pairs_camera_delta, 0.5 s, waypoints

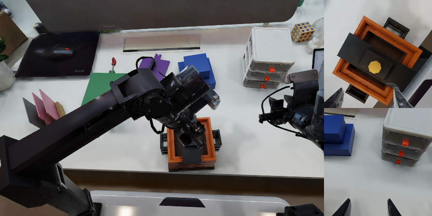R 313 -22 557, -4 -44 90, 99 -16 -3, 39. L 65 42 553, 38 26 89, 54 72 -44, 47. Camera 742, -11 -48 -87

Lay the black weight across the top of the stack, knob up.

R: grip=+1 | L: position x=-2 y=+4 z=+1 rotation rx=-0.8 ry=-0.6 rz=+0.4 grip=+1
